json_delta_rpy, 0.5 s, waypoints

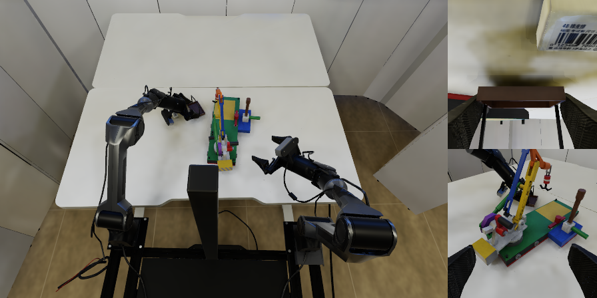R 250 -160 200, 61 70 -37, 75 -66 0, 99. L 544 131 28, 36 -60 -71, 86 52 0, 82. Camera -198 -17 968, 50 0 -87, 3 -100 2

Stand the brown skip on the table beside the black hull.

{"right": {"position": {"x": 0.2, "y": -0.1, "z": -0.3}, "grip": 1.00}, "left": {"position": {"x": 0.4, "y": -0.8, "z": -9.3}, "rotation": {"roll": -0.1, "pitch": 0.0, "yaw": -0.2}, "grip": 0.70}}
